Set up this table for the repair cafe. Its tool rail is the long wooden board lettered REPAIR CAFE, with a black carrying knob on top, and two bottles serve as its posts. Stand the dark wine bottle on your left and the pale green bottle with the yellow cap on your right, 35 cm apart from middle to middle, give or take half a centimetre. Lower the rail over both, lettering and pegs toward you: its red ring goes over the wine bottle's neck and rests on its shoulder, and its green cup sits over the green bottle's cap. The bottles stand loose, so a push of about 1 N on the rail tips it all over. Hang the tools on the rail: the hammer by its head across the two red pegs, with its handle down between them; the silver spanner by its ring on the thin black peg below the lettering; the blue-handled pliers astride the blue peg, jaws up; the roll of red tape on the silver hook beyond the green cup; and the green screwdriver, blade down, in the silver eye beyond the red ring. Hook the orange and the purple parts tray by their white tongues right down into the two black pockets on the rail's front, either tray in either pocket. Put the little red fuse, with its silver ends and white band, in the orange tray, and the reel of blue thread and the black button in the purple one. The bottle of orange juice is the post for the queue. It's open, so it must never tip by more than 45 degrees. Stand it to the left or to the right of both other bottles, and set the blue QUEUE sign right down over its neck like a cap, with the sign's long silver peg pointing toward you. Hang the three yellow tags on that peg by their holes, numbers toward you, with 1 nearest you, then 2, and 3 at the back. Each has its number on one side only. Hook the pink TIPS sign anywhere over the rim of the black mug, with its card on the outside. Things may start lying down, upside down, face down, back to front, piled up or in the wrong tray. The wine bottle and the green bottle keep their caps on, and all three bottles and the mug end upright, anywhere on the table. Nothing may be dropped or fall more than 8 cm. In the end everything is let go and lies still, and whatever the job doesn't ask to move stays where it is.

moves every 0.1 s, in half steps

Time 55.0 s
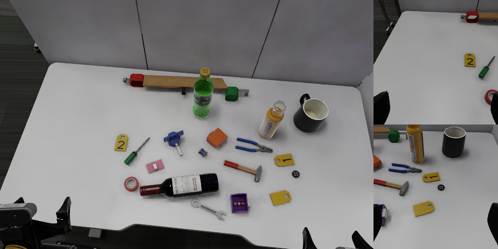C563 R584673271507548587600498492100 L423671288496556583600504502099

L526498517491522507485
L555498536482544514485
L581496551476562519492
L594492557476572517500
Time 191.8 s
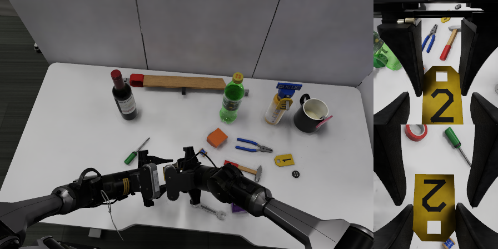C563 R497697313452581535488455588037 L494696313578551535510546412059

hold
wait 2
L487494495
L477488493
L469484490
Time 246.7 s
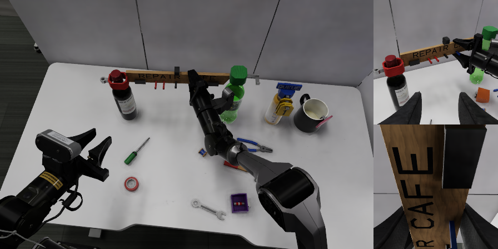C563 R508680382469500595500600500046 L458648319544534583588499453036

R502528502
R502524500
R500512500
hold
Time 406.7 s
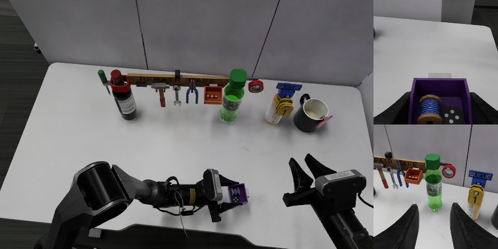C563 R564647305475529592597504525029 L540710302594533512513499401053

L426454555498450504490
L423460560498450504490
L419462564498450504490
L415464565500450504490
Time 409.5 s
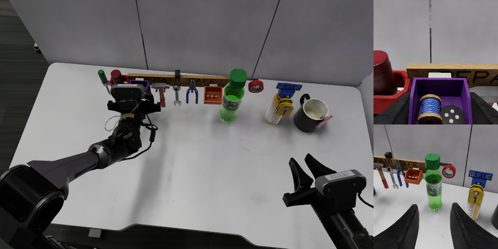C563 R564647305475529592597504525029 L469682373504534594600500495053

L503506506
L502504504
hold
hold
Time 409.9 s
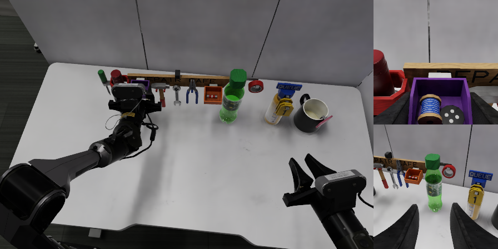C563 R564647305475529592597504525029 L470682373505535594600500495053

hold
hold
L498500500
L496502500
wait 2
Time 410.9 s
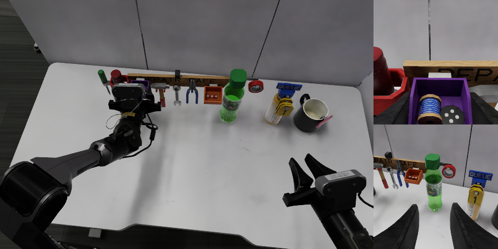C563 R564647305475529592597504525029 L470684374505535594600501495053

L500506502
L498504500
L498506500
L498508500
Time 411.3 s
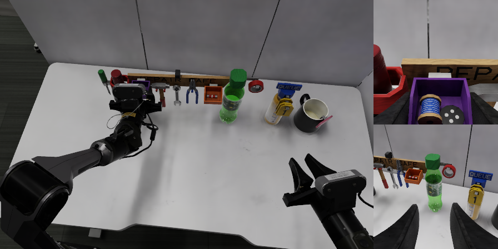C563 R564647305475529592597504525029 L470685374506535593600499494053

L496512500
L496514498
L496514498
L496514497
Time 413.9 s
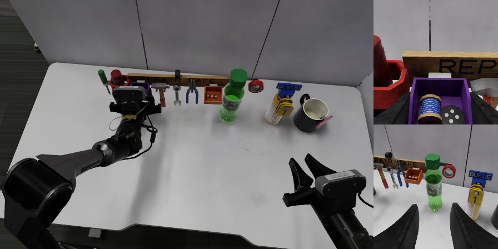C563 R564647305475529592597504525029 L469687374505534594600499495053

L500510500500498502514
L500510500500498502510
L502508500500500502505
L504510498
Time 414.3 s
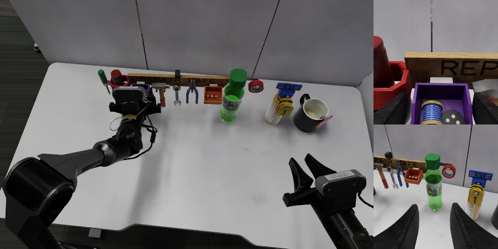C563 R564647305475529592597504525029 L469687374504533594600500496063

L504508498
L504506498
L503502488
L501496478
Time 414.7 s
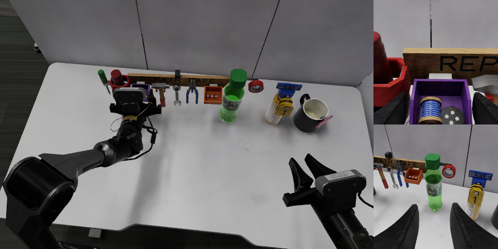C563 R564647305475529592597504525029 L469688373504534594600501495063

L501492472
L498482470
L496476468
L496478468
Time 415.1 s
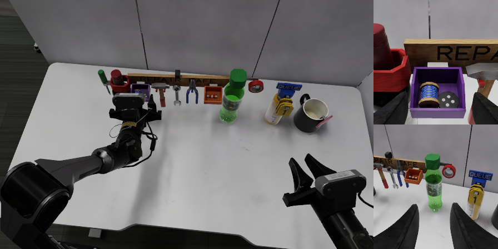C563 R564647305475529592597504525029 L470688369505535594600501495063

L497480476
L496482480
L496484480
L496484480
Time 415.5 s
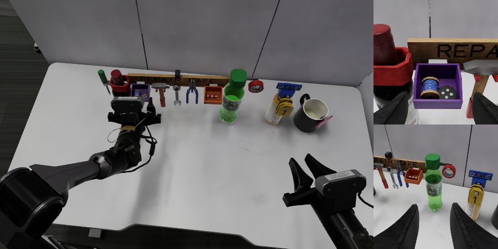C563 R564647305475529592597504525029 L469686365504535594600501495063

L496484480
L496484482
L498484482
L499486488
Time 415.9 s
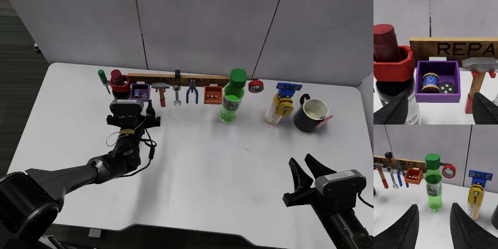C563 R564647305475529592597504525029 L469685363504534594600501495063

L497488494
L496490497
L498490496
L498490498
L498490498
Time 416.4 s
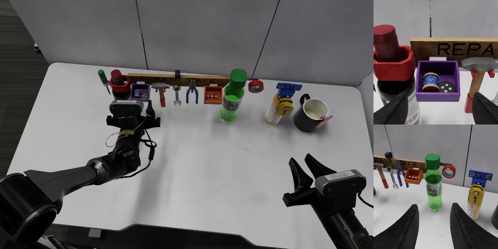C563 R564647305475529592597504525029 L469684362504534594600501495063

L498492498
L498494500
hold
hold
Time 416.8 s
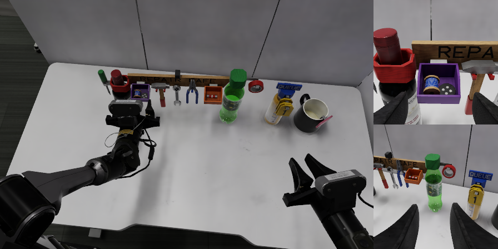C563 R564647305475529592597504525029 L469684362504534594600500495063

hold
L503482471500504496500
L507462443499510490500
L516440430500522482500
L522430429501532478500
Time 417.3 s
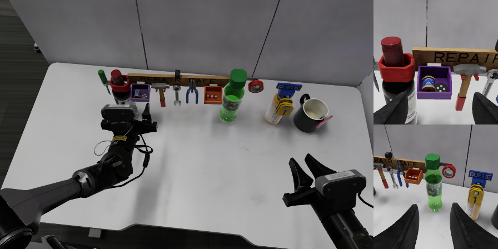C563 R564647305475529592597504525029 L469675354512532594599494489063

L528426430501538478500
L530424430501544478500
L521424423502546484500
L514424414501546490500
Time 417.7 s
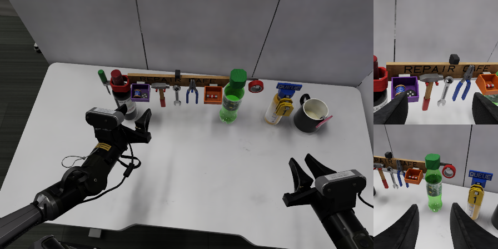C563 R564647305475529592597504525029 L473660341538525589592482466063

L492436402500542504500
L471446395500536516500
L446470404497520529500
L429488416496506537500
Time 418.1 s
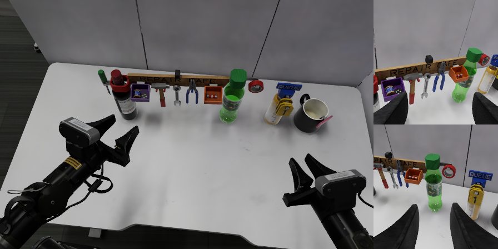C563 R564647305475529592597504525029 L468650325553526581585488448063

L427500444494492533500
L428500468495484527500
L452496488498486514500
L475496497499492506500
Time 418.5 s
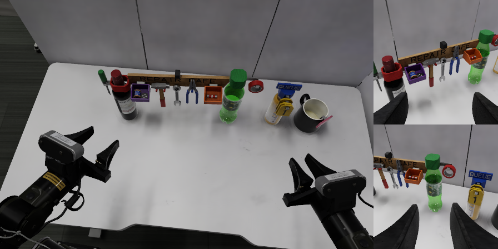C563 R564647305475529592597504525029 L459649318545533583588500452063

L490496501
L494496503
L494496503
L495496505
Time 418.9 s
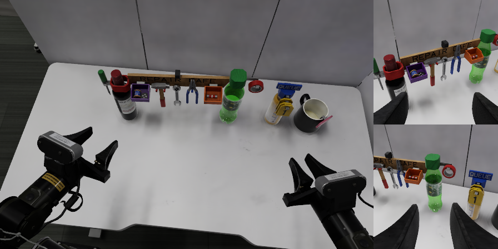C563 R564647305475529592597504525029 L458649318545533583588500453063

L496496502
L498496502
hold
hold
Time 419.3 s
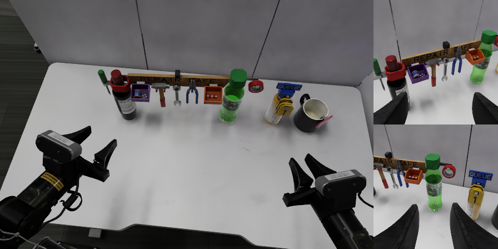C563 R564647305475529592597504525029 L458649318544533583588500453063

hold
hold
hold
hold
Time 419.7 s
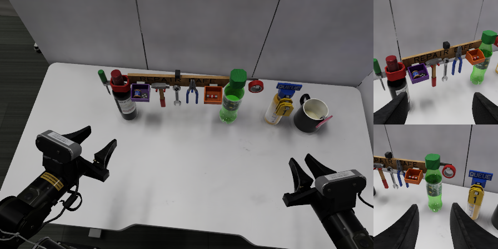C563 R564647305475529592597504525029 L458649319544533583588500453063

hold
hold
hold
hold
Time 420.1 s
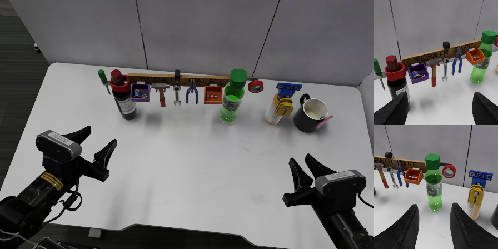C563 R564647305475529592597504525029 L458649319544533583588500453063

hold
hold
hold
hold
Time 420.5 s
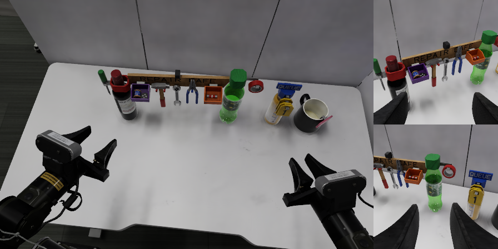C563 R564647305475529592597504525029 L458649319544533583588500453063

done
